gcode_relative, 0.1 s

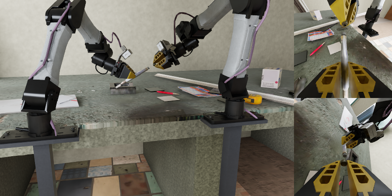R 304 -117 174, 26 82 -51, 63 26 73, 14. L 339 -18 120, -27 -86 -43, -95 30 1, 15. Camera -671 154 265, 95 -22 -24, -23 -97 0

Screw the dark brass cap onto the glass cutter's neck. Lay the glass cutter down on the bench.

T1 G91 G1 X1.2 Y1.2 Z-0.8 A0.0 B0.0 C0.0 S8.8
T2 G91 G1 X0.0 Y0.0 Z0.0 A-0.2 B0.1 C0.0 S0.0
